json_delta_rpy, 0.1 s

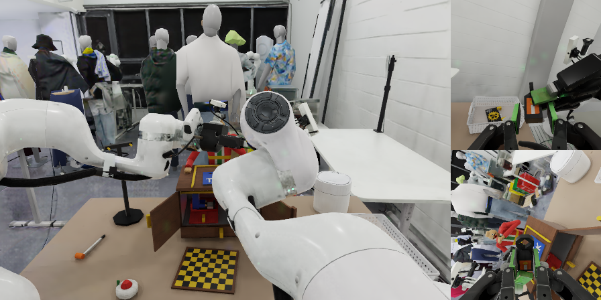R 426 -122 386, 89 -11 -43, -44 -35 -83, 26. L 440 -108 376, -38 -92 -2, -88 35 32, 42. Camera -309 -22 623, 94 0 -33, 0 -100 -1

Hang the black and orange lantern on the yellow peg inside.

{"right": {"grip": 0.00}, "left": {"position": {"x": 2.4, "y": 6.5, "z": -0.1}, "grip": 0.50}}
